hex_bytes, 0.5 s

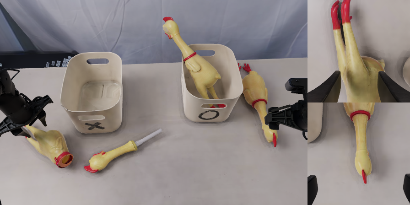R 360 569 382, 0 87 49, 100 0 0, 99. L -346 629 395, 3 99 10, 74 -9 67, 45. Camera 727, 0 79 61, 100 0 0

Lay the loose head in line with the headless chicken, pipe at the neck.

8008008008008008000005FD90276E854867C7B7AA
